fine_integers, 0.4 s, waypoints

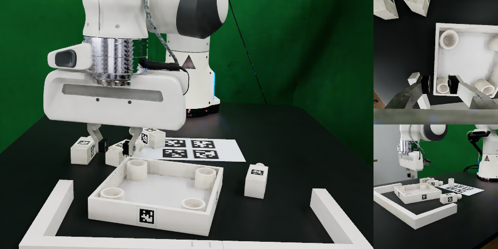R 495 -149 79, 1 0 -100, 22 98 0, 26. Camera 1087 -109 289, -95 10 -28, 9 99 5
49471,-14928,7947,3483,31103,13,2641

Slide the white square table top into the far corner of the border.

49464,-15488,7816,4289,31151,97,2632
